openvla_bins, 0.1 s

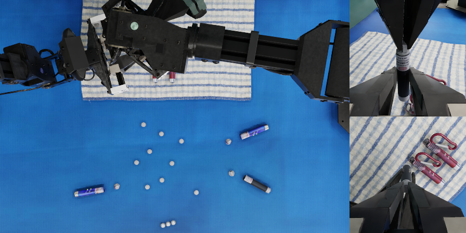R -47 -144 746, 14 -12 98, 61 79 1, 3. L -55 -142 786, 96 -28 3, 28 96 1, 10. Camera 860, 1 0 -100

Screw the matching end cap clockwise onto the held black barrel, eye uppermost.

128 129 129 128 128 143 0 128 128 128 128 128 128 0
